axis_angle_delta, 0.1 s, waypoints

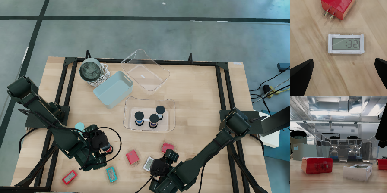R -252 -60 61, 23 46 -86, 90 -44 0, 78. L -163 177 97, 19 -49 -85, 94 35 1, 60. Camera -331 2 1014, 42 0 -91, 2 -100 1

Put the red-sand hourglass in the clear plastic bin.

right position: 0.0 0.0 0.0; rotation: -0.39 -0.08 -0.92 0.2; gripper: 8.0
left position: -0.1 0.1 0.1; rotation: 0.89 0.45 0.04 0.5; gripper: 0.0
